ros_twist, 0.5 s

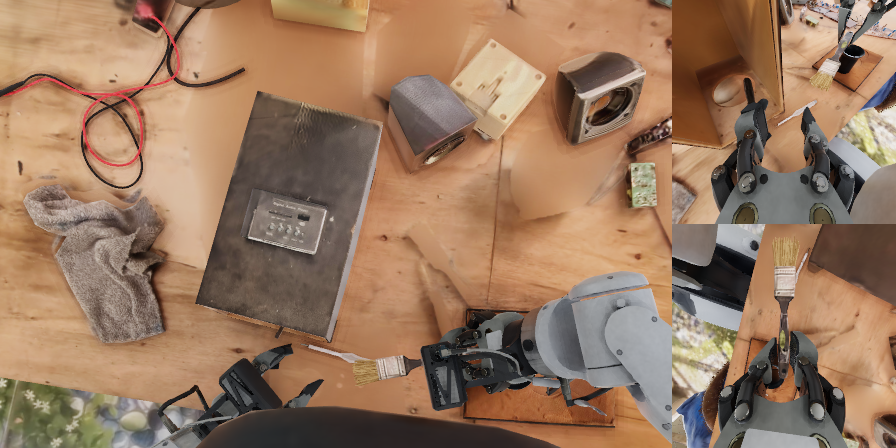R 231 -123 128, -19 50 -84, 94 35 -1, 17. L 185 63 114, 72 -59 -35, -63 -77 0, 43. Camera 207 21 1054, 17 3 -98, 16 -99 0

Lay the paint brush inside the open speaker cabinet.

right_twist: {linear: {x: -0.020, y: 0.011, z: 0.014}, angular: {x: 0.02, y: 0.00, z: 0.20}}
right_gripper: {position: 0.000}
left_twist: {linear: {x: -0.022, y: -0.182, z: 0.036}, angular: {x: -0.02, y: -0.01, z: -0.68}}
left_gripper: {position: 0.044}
